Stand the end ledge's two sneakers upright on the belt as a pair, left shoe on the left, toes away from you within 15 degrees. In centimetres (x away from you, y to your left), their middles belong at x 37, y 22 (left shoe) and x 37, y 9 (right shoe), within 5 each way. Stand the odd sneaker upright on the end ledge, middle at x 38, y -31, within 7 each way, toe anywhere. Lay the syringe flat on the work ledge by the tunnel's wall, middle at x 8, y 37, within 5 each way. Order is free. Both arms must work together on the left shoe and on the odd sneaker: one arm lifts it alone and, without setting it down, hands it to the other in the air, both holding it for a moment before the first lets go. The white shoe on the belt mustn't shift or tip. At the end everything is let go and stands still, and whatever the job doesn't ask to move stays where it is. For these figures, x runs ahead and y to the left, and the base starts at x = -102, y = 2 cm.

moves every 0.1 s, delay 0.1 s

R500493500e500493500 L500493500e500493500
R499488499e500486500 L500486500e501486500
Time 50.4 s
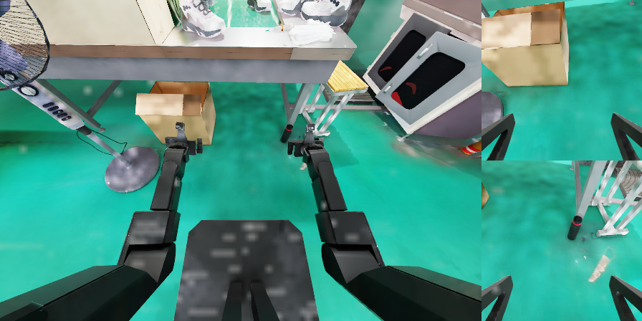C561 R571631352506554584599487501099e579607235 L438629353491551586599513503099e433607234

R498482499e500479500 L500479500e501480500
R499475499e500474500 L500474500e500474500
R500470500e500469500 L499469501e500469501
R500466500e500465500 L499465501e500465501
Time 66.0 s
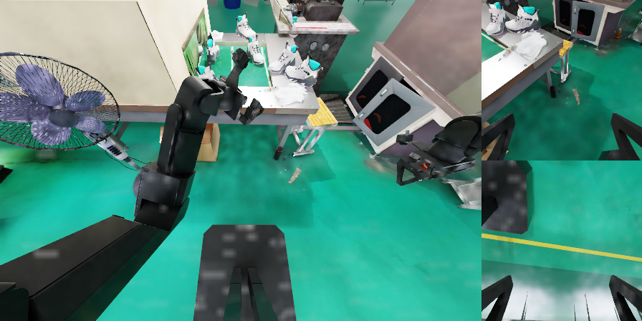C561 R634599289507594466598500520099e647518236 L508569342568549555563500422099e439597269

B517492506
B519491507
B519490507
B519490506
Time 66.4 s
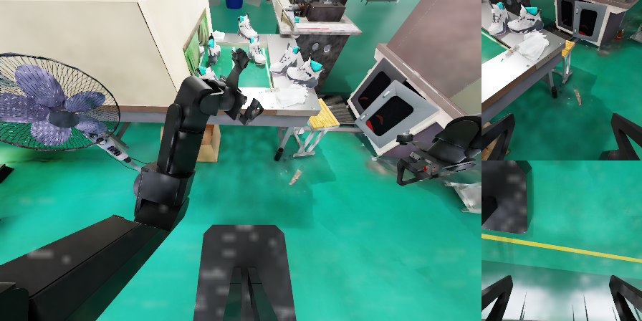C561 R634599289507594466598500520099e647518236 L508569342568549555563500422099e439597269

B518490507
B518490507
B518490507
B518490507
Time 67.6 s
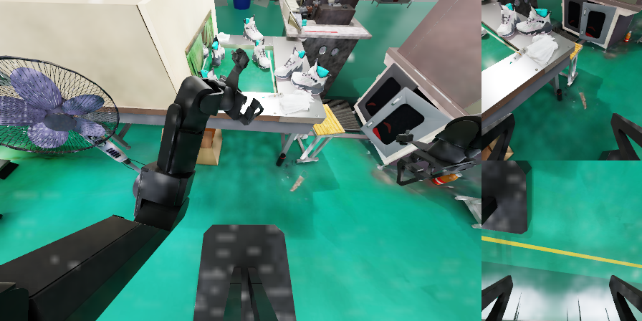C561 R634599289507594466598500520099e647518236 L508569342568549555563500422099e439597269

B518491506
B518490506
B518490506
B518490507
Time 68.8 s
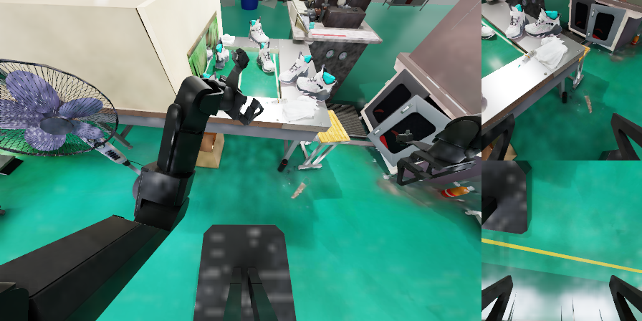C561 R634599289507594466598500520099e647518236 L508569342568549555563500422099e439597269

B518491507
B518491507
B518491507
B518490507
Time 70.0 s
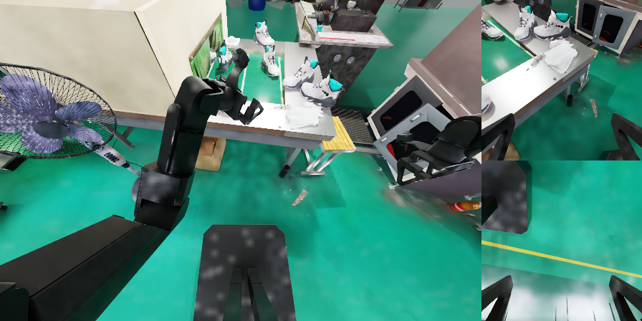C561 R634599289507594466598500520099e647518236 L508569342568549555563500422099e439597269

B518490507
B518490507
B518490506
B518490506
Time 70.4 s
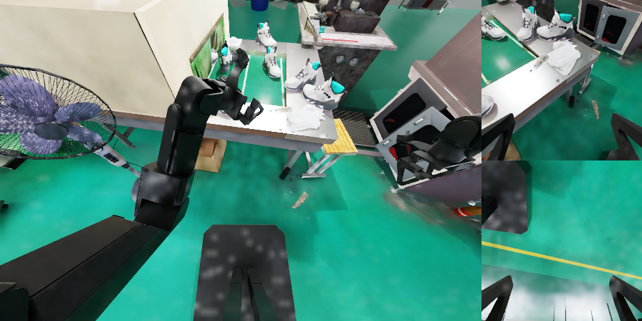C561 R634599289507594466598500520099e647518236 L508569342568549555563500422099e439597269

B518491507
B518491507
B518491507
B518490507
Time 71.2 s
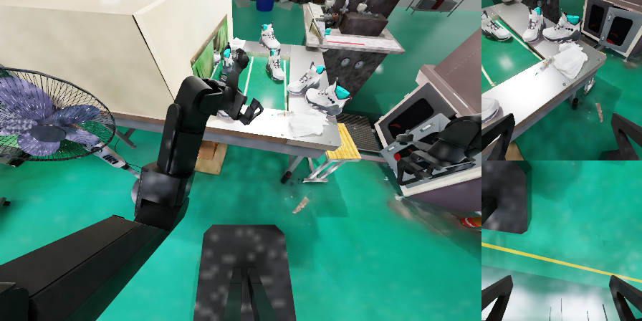C561 R634599289507594466598500520099e647518236 L508569342568549555563500422099e439597269

B519490506
B519490506
B518490507
B518490507
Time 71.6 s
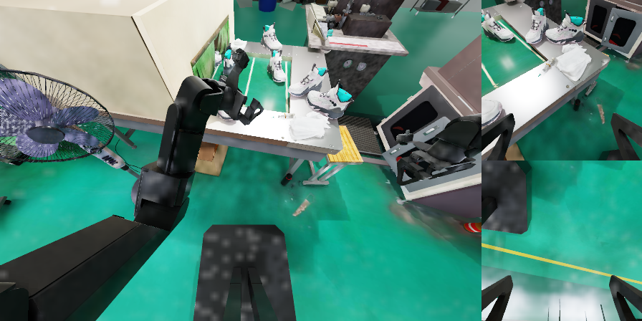C561 R634599289507594466598500520099e647518236 L508569342568549555563500422099e439597269

B518490507
B518490507
B518490507
B518490507
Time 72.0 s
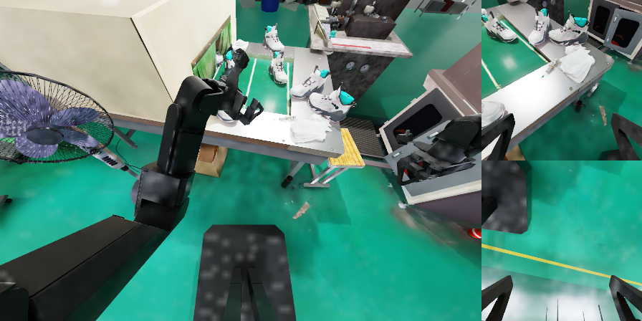C561 R634599289507594466598500520099e647518236 L508569342568549555563500422099e439597269

B518490507
B518490506
B518491506
B518491506
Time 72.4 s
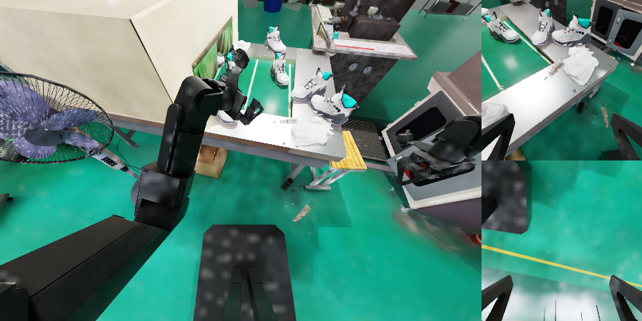C561 R634599289507594466598500520099e647518236 L508569342568549555563500422099e439597269

B518491507
B518490507
B518490507
B518490507
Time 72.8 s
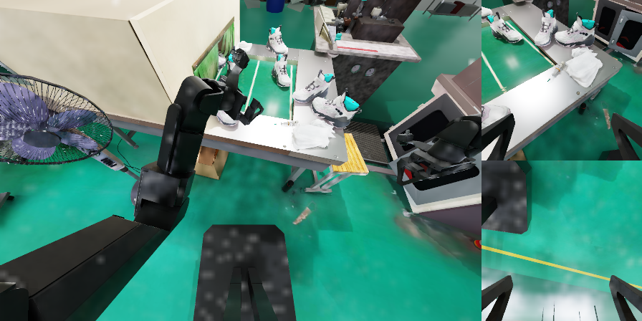C561 R634599289507594466598500520099e647518236 L508569342568549555563500422099e439597269

B518490507
B518490506
B518490507
B518490506
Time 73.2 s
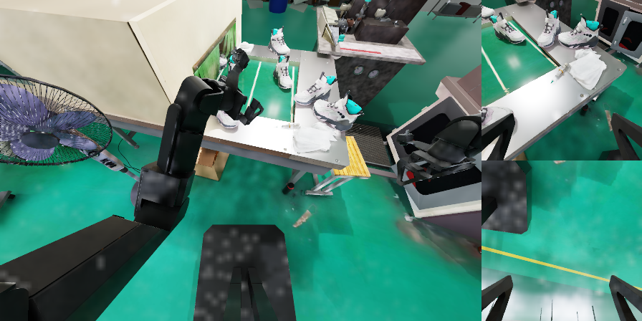C561 R634599289507594466598500520099e647518236 L508569342568549555563500422099e439597269

B518490507
B518490507
B518490507
B518490507
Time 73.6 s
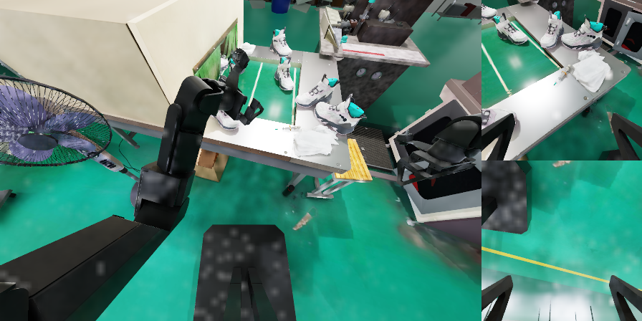C561 R634599289507594466598500520099e647518236 L508569342568549555563500422099e439597269

B518490506
B518490506
B518490507
B518490507
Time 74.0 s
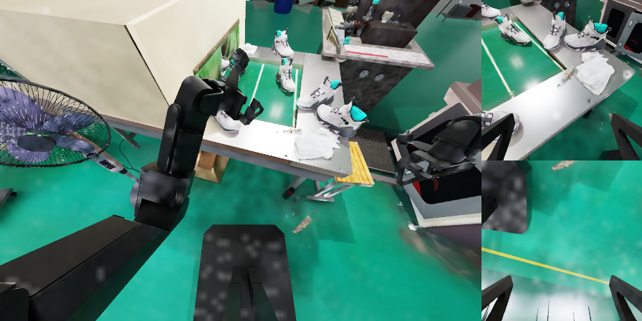C561 R634599289507594466598500520099e647518236 L508569342568549555563500422099e439597269

B518490507
B518491507
B518490506
B518490507
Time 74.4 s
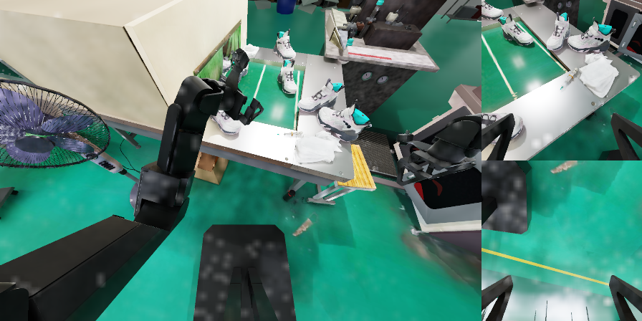C561 R634599289507594466598500520099e647518236 L508569342568549555563500422099e439597269

B518490507
B518490507
B518490507
B518490506
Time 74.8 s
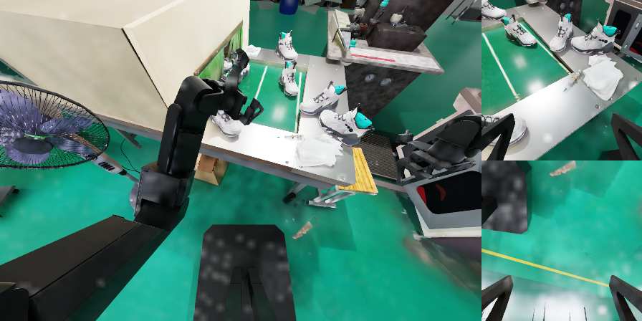C561 R634599289507594466598500520099e647518236 L508569342568549555563500422099e439597269

B518490506
B518490506
B518490507
B518490507
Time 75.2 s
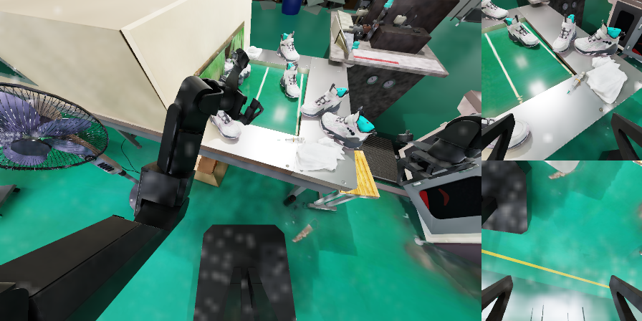C561 R634599289507594466598500520099e647518236 L508569342568549555563500422099e439597269

B518490507
B518491507
B518491507
B518491507
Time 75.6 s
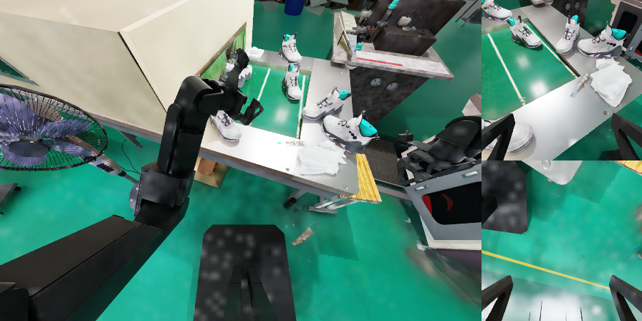C561 R634599289507594466598500520099e647518236 L508569342568549555563500422099e439597269

B518490506
B518490506
B518490506
B518490507
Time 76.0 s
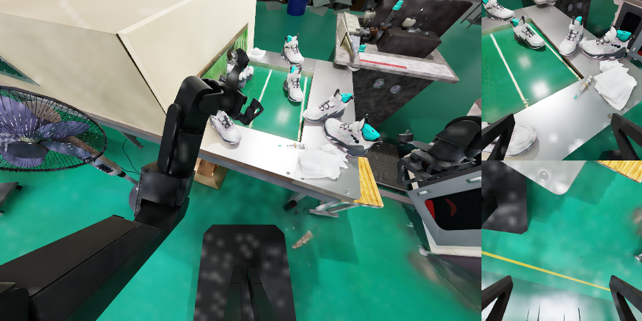C561 R634599289507594466598500520099e647518236 L508569342568549555563500422099e439597269

B518490507
B518490507
B518490507
B518490507
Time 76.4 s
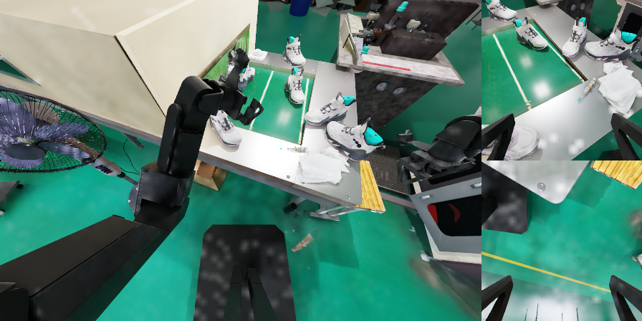C561 R634599289507594466598500520099e647518236 L508569342568549555563500422099e439597269

B518490507
B518490507
B518490506
B518490506
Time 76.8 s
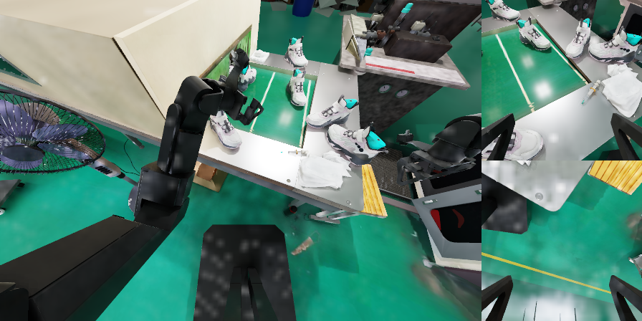C561 R634599289507594466598500520099e647518236 L508569342568549555563500422099e439597269

B518490507
B518490507
B518490507
B518490507
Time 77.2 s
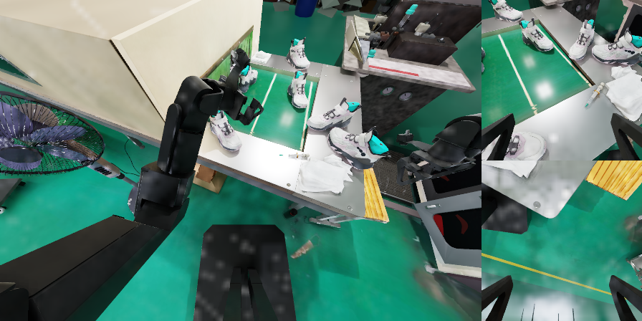C561 R634599289507594466598500520099e647518236 L508569342568549555563500422099e439597269

B518490507
B518490506
B518490506
B518490506
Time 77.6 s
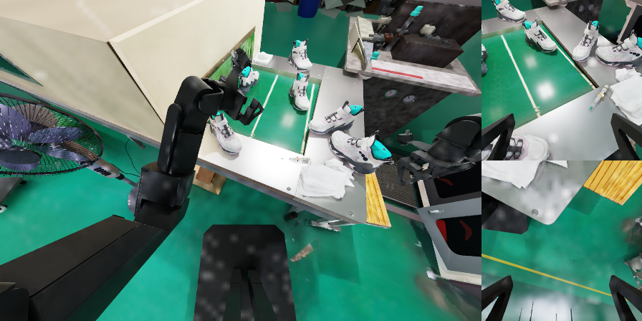C561 R634599289507594466598500520099e647518236 L508569342568549555563500422099e439597269

B518490507
B517490507
B517490507
B517490507
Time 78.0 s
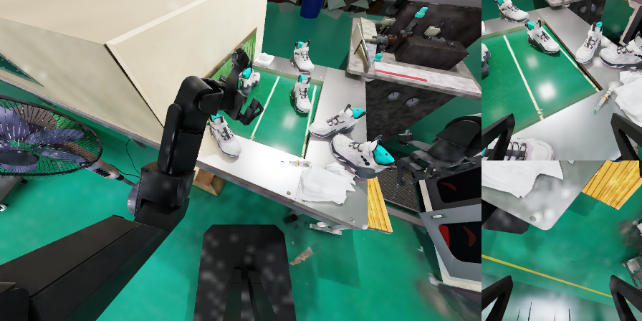C561 R634599289507594466598500520099e647518236 L508569342568549555563500422099e439597269

B518490507
B518490507
B518490507
B518490507
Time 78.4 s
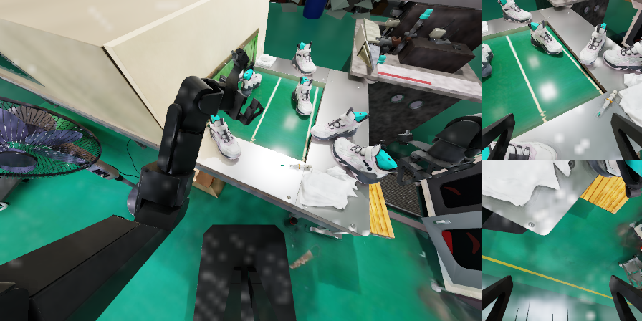C561 R634599289507594466598500520099e647518236 L508569342568549555563500422099e439597269

B518490506
B518490506
B518490506
B518490507
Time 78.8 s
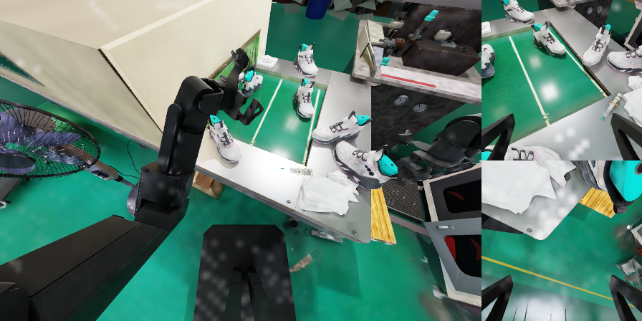C561 R634599289507594466598500520099e647518236 L508569342568549555563500422099e439597269

B518491507
B518491507
B518491507
B518490506
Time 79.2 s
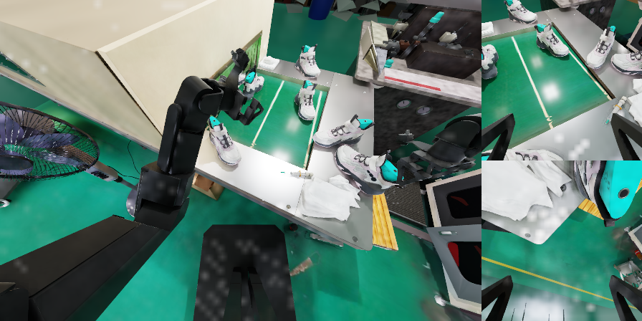C561 R634599289507594466598500520099e647518236 L508569342568549555563500422099e439597269

B518490507
B518490507
B518490507
B518490507
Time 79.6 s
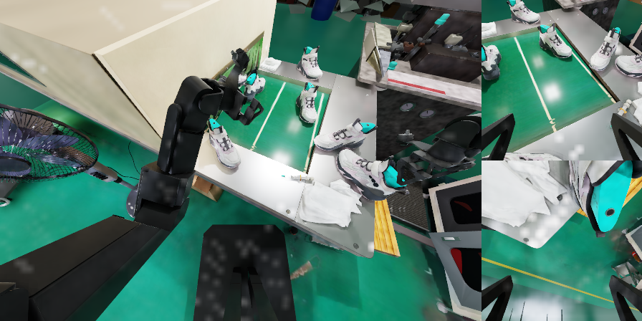C561 R634599289507594466598500520099e647518236 L508569342568549555563500422099e439597269

B517490506
B517490506
B517490506
B518490507
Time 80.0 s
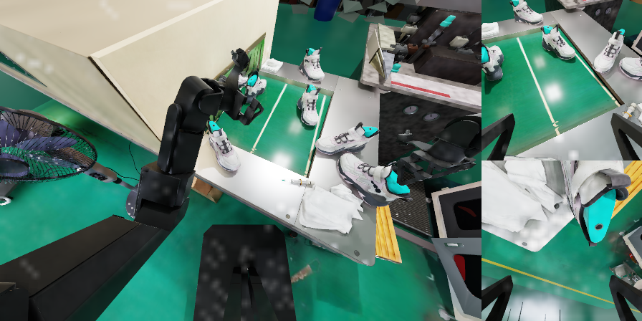C561 R634599289507594466598500520099e647518236 L508569342568549555563500422099e439597269

B518490507
B518490507
B518490507
B518490507
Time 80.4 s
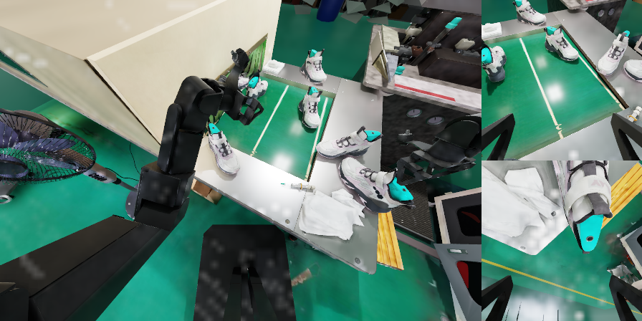C561 R634599289507594466598500520099e647518236 L508569342568549555563500422099e439597269

B518491507
B518491507
B518491506
B518491506
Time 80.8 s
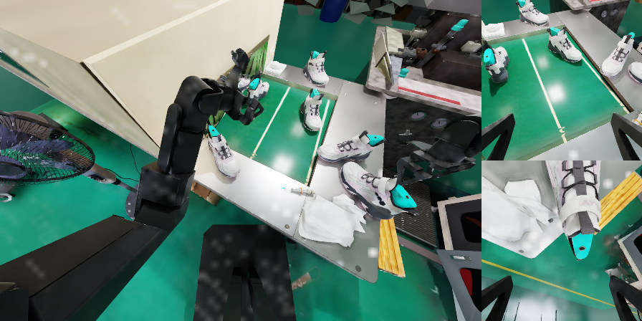C561 R634599289507594466598500520099e647518236 L508569342568549555563500422099e439597269

B518491506
B514493505
B509495503
B505498502
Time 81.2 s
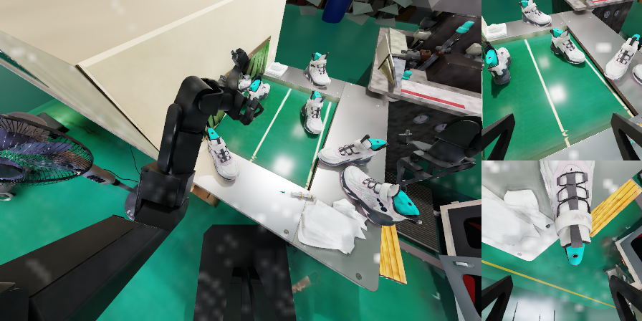C561 R634599289507594466598500520099e647518236 L508569342568549555563500422099e439597269

hold
hold
hold
R503505503504499501491
R507510506508497502491
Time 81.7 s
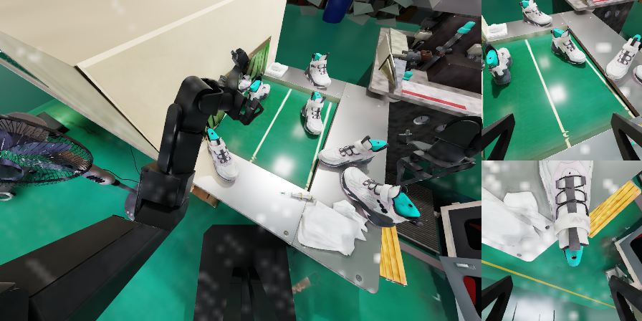C561 R633599290507595468598500521097e647518236 L508569342568549555563500422099e439597269

R513523502508496502495
R519534496508497501500
R517546485
R513549480497501499500
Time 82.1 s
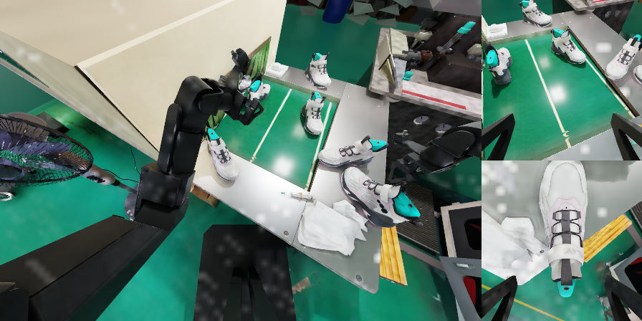C561 R636608294504599485596500528089e647519236 L508569342568549555563500422099e439597269

R507545482496501500500
R500541486496500500500
R501530489
R501522489
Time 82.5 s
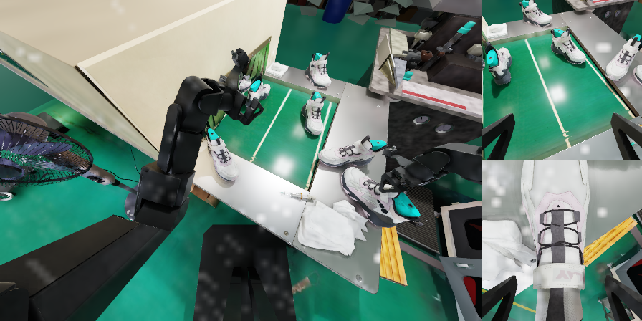C561 R639622291505599484596500527089e646524239 L508569342568549555563500422099e439597269

R501514491
R500509492
R499507493
R499506493
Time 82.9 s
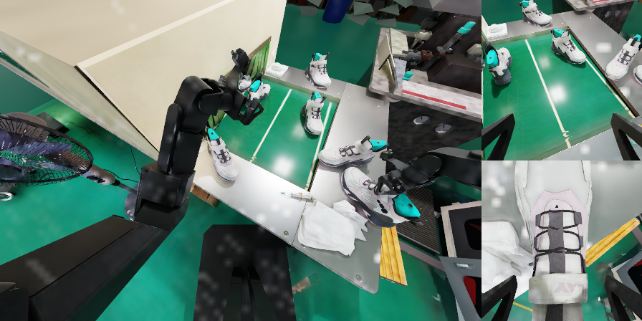C561 R639625290505599484596500527089e646526240 L508569342568549555563500422099e439597269

R499506493
R499504495
R500502497
hold
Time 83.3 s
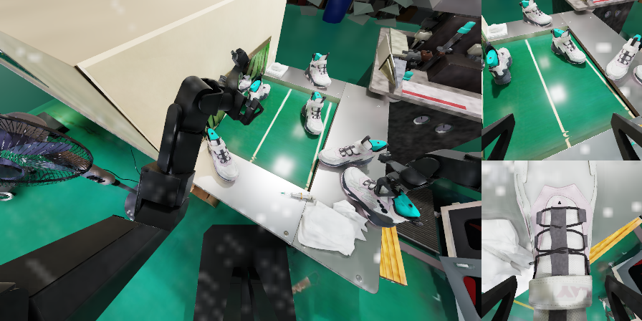C561 R639627288505598482596500527089e646526241 L508569342568549555563500422099e439597269

hold
hold
hold
R500499500500500500460
R500499500500500500460
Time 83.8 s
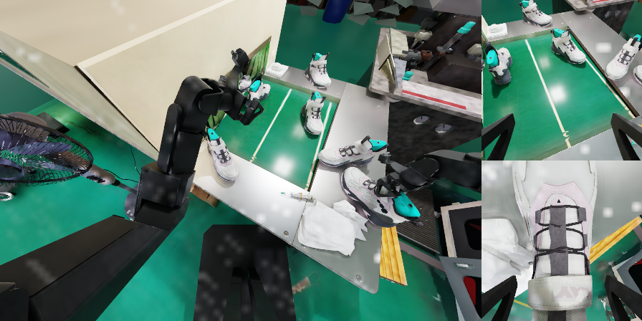C561 R639627288505598482596500527083e646526241 L508569342568549555563500422099e439597269

R500499500500500500460
R500499500500500500469
R500499501500500500477
R500499501500500500477
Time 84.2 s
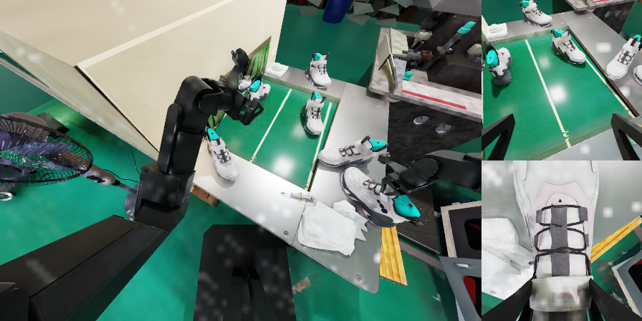C561 R639627288505598481596500527047e646526241 L508569342568549555563500422099e439597269

R500499501500500500477
R495488499
R491477497
R474462499501503501490
R461449501502506501490 Le491494504
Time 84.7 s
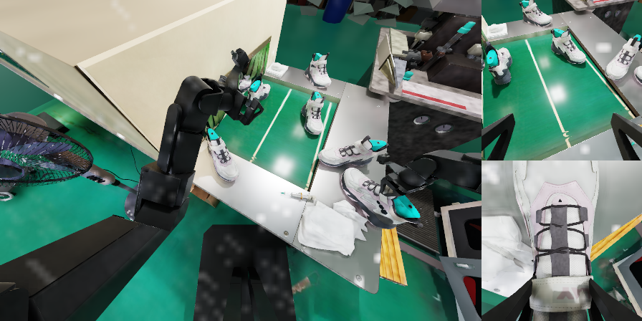C561 R636626286505598479597500524047e646526240 L508569342568549555563500422099e438597269

R447451513504509501490 Le489493505
R435457525506512502490
R426468531506513503490 L499497502
R418477532506512505490 L500498501
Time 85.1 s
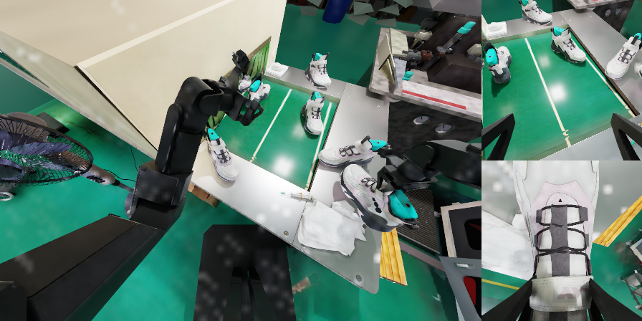C561 R621613287505597476600496502047e646525240 L508570342567550555563500422099e436596270

R418481533505512505490 L501498501
R424480534505514503490 Le489493505
R432482543504515503490 Le488492505
R434485545502514504490e466516563 L498501499
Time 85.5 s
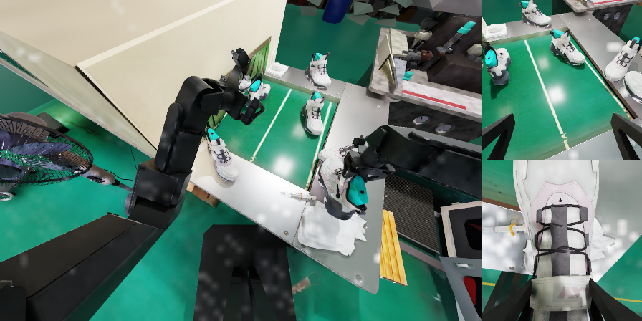C561 R592611296497597476597497476047e639540256 L509570343568549555563500422099e435596270

R442491551499515504490e461509564
R452492557498516502490
R458496563497519503490 L507506497498500502500
R458498562496518505490 L512515493497500504500e500498501
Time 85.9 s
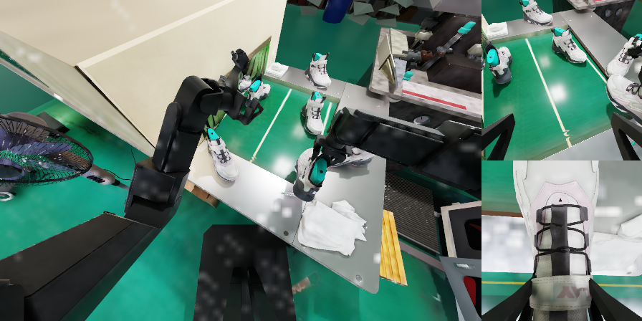C561 R570613312488595472589498455047e623549279 L508570343567550555563500422099e434595271

R459498564496519506490 L522530489495500507500e505501499
R460496567496521507490e450496542 L529541485493501509500
R462494566497521507490e449491539 L532546482491501509500
R467492566498520505490 L534548482490501509500
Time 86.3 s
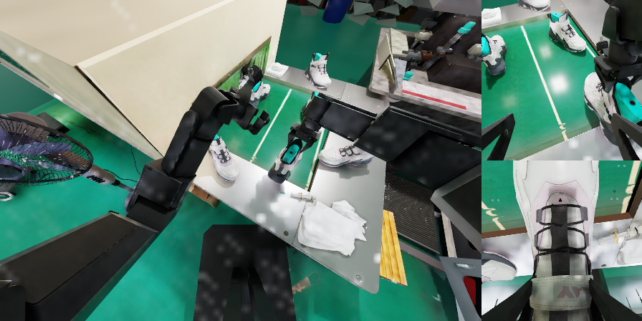C561 R553619331474591467576498435047e604554294 L516580339561559553564503423099e436595271

R476490552499516505490 L526535486492501507500
R482488537499512505490 L518525491494501504500
R492484524501506504490 L508513497497500502500e502498502
R496480518503503503490 L504508498e499497502
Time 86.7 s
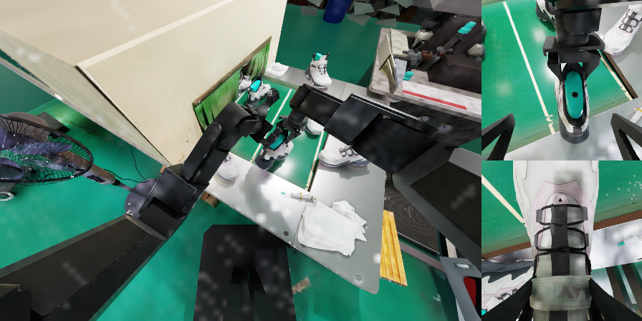C561 R544623345466588467563496423047e589555302 L524592335557568546563501422099e442598270

R497477515504501503490 L501504499
R495476514504500504490 L500502500
R495477514504500504490 L500502501
R495477514504500503490 L500502500
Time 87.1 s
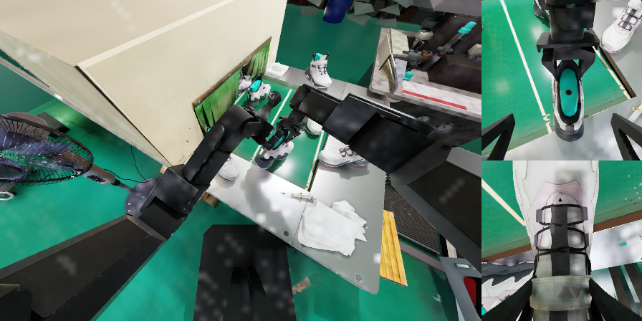C561 R544623346465588468562496421047e588555303 L525593334557569545562500422099e442597270

R497481512504500502490e503485505 L500502500
R498489506
R501496500
R505502499
